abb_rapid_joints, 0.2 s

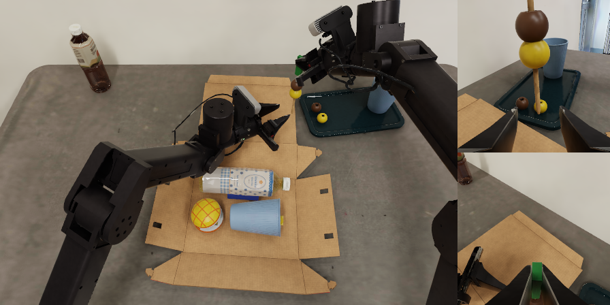R joints 9 115 111 -31 -26 -19, 554 -142 258, 64 54 -55, 65 -76 0, 8. L joints -32 141 97 38 26 5, 530 -112 125, 53 -84 -12, -85 -53 -1, 36. Camera 1 -4 718, 57 2 -82, 1 -100 -1
T_ROB_R: MoveAbsJ [8.8,115.2,111.2,-30.7,-26.1,-18.8], vmax, fine, tool0;
T_ROB_R: g_MoveTo 7.6;
T_ROB_L: MoveAbsJ [-31.7,141.1,96.8,38.3,25.8,4.7], vmax, fine, tool0;
T_ROB_L: g_MoveTo 35.8;

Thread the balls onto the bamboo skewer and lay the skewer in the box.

T_ROB_R: MoveAbsJ [9.0,116.6,119.8,-35.7,-21.3,-14.2], vmax, fine, tool0;
T_ROB_R: g_MoveTo 0.0;
T_ROB_L: MoveAbsJ [-31.9,141.2,99.2,26.8,23.4,7.5], vmax, fine, tool0;
T_ROB_L: g_MoveTo 43.7;
